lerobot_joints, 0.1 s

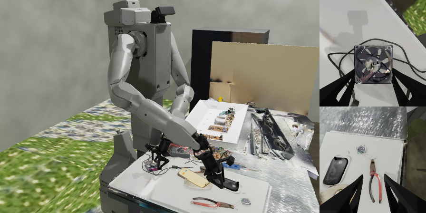R joints -51 -50 70 58 -66 -35 10, 748 -447 129, 52 13 -85, 25 -97 0, 51. L joints 32 -5 -80 -65 -24 27 61, 316 -342 26, -22 -35 -91, -83 56 -1, 78. Torso joints -229. Base. Head 0 68. Camera 1116 -1491 888, -53 78 -34, 83 56 0
{"right_j1.pos": -50.8, "right_j2.pos": -50.4, "right_j3.pos": 70.1, "right_j4.pos": 57.7, "right_j5.pos": -65.8, "right_j6.pos": -34.9, "right_j7.pos": 9.8, "right_grip.pos": 57, "left_j1.pos": 32.5, "left_j2.pos": -5.4, "left_j3.pos": -80.2, "left_j4.pos": -64.7, "left_j5.pos": -23.6, "left_j6.pos": 26.7, "left_j7.pos": 60.6, "left_grip.pos": 87, "t1.pos": -228.9, "forward.pos": 0.0, "left.pos": 0.0, "turn_left.pos": 0.0, "pan.pos": 0.0, "tilt.pos": 67.7}

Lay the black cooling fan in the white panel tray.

{"right_j1.pos": -50.8, "right_j2.pos": -50.4, "right_j3.pos": 70.1, "right_j4.pos": 57.7, "right_j5.pos": -65.8, "right_j6.pos": -34.9, "right_j7.pos": 9.8, "right_grip.pos": 58, "left_j1.pos": 32.9, "left_j2.pos": -5.3, "left_j3.pos": -81.1, "left_j4.pos": -64.9, "left_j5.pos": -22.6, "left_j6.pos": 26.8, "left_j7.pos": 60.1, "left_grip.pos": 42, "t1.pos": -228.9, "forward.pos": 0.0, "left.pos": 0.0, "turn_left.pos": 0.0, "pan.pos": 0.0, "tilt.pos": 67.6}
